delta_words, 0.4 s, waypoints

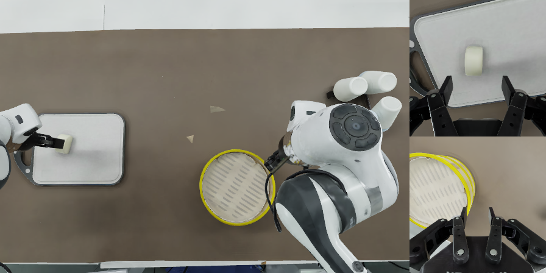R 183 700 22, -5 100 -9, 78 9 62, 42. L -478 784 65, 1 100 -1, 98 -1 -19, 71. Camera 896, -2 99 10, 100 2 0

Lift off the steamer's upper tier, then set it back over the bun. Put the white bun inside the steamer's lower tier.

R left 18 down 29 near 5 ccw 5 tipleft 3 close 1 L left 8 down 10 away 1 tipaway 1 cw 1 open 1
